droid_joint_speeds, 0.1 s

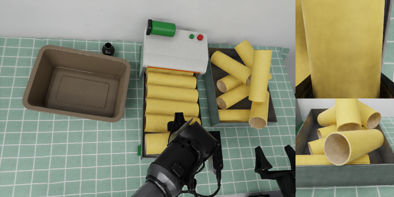R joints -8 -1 3 19 19 -21, 178 -296 145, 96 -4 -28, -3 -100 2, 100. L joints -50 92 -76 -3 66 44, 217 23 168, 11 -16 -98, -99 3 -11, 53. Camera 156 206 733, 31 -19 -93, -7 -98 17

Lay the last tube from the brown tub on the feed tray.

[0.00, 0.00, 0.00, 0.00, 0.00, 0.00, 0.00, -0.03, 0.08, 0.00, 0.01, -0.01, 0.09, 0.57]
